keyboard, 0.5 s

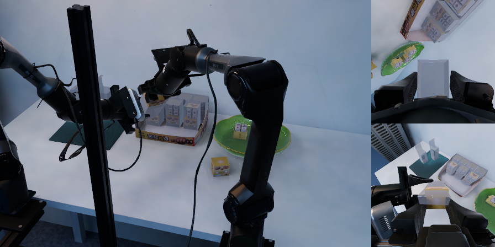R -81 565 1075, -38 75 54, 87 8 49, 39. L -125 618 1101, 68 34 65, -36 -61 70, 47. Camera 803, 0 52 86, 100 0 0

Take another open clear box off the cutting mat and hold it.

R> s1 z12 L> x10
